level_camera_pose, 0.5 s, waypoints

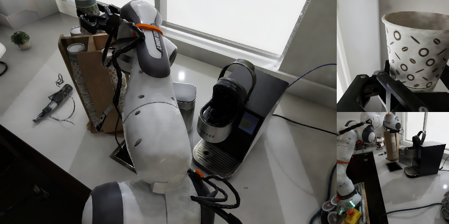R -263 304 721, -80 -17 57, -58 -1 -81, 71. Camera 866, 0 75 66, 100 0 0
R434576430420483557442499419071

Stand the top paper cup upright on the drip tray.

R449575415420486559446471421071
